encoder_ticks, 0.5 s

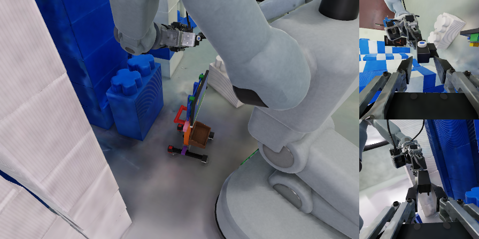R joints 24 32 -87 95 100 19 -63, 409 -28 565, -6 99 10, 95 8 -29, 24. L joints -89 -64 150 -120 -11 -33 -35, 411 21 577, 22 -87 -43, -27 37 -89, 40. Camera -143 566 1000, 50 -44 -75, -66 -75 0
2327,2408,1061,3128,3181,2259,1335,24,1039,1324,3749,681,1924,1674,1651,40

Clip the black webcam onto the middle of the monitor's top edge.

2327,2408,1061,3128,3182,2259,1335,0,953,1416,3804,681,1977,1609,1710,40
